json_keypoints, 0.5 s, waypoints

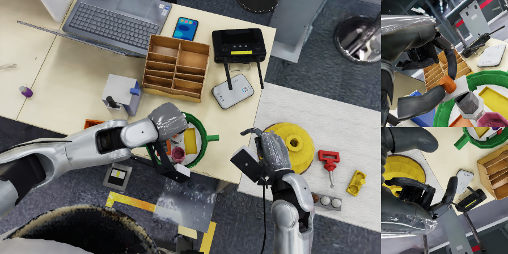R 370 -170 218, 8 66 -74, 96 14 23, 45, tips 70 122 86, 20 168 114, 8 114 53, -11 115 52, -33 111 53. L 367 21 167, 17 3 -98, -60 80 -8, 16, tips 43 -116 88, 16 -135 113, -6 -101 57, -21 -103 55, -45 -99 55. Camera 157 -85 1002, 28 7 -96, 26 -97 0
{"right": {"points": [360.9, -249.9, 307.3, 338.6, -175.0, 210.5, 401.6, -165.6, 225.4], "thumb": [70.2, 122.1, 86.0], "index": [20.3, 168.3, 114.0], "middle": [8.1, 113.6, 53.4], "ring": [-11.3, 114.7, 52.1], "little": [-33.5, 110.8, 52.5]}, "left": {"points": [346.5, 17.4, 284.7, 356.6, 35.0, 165.0, 378.2, 6.3, 168.1], "thumb": [43.3, -115.7, 87.9], "index": [15.7, -134.9, 113.0], "middle": [-6.0, -100.7, 57.4], "ring": [-21.1, -103.2, 55.5], "little": [-44.7, -99.3, 55.4]}}

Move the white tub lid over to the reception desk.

{"right": {"points": [360.9, -249.8, 307.5, 336.2, -175.2, 210.2, 403.9, -165.1, 226.2], "thumb": [69.9, 122.5, 85.7], "index": [20.3, 167.7, 114.0]}, "left": {"points": [350.3, 241.7, 275.5, 351.8, 212.7, 158.6, 367.3, 201.0, 163.4]}}
